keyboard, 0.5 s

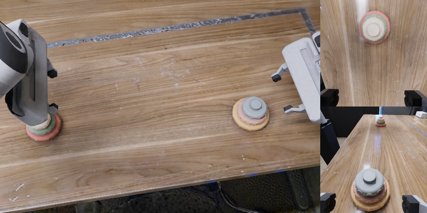R 292 703 420, -74 67 -12, -16 0 99, 77. L -231 630 384, 37 93 6, -17 0 99, 77. Camera 797, 0 88 48, 100 0 0

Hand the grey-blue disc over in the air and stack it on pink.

-
